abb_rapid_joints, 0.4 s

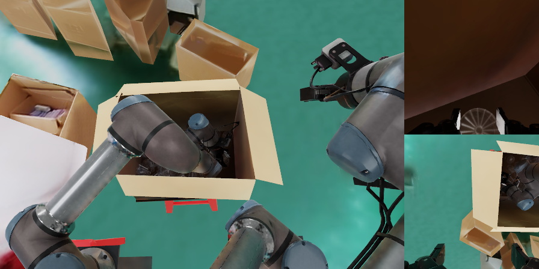R joints 46 -128 111 -94 -71 -41, 367 -350 775, 47 0 -89, -1 100 0, 87. L joints 43 -17 88 -170 -120 -115, 450 -184 68, -28 -43 -86, -90 42 9, 51. Camera 38 -48 1312, 41 -2 -91, -5 -100 0
T_ROB_R: MoveAbsJ [45.8,-127.5,111.3,-93.8,-71.1,-40.9], vmax, fine, tool0;
T_ROB_R: g_MoveTo 87.4;
T_ROB_L: MoveAbsJ [43.2,-17.0,88.5,-169.7,-120.4,-115.1], vmax, fine, tool0;
T_ROB_L: g_MoveTo 51.1;

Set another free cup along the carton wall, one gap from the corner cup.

T_ROB_L: MoveAbsJ [42.3,-14.0,84.9,-172.4,-118.3,-119.9], vmax, fine, tool0;
T_ROB_L: g_MoveTo 10.9;
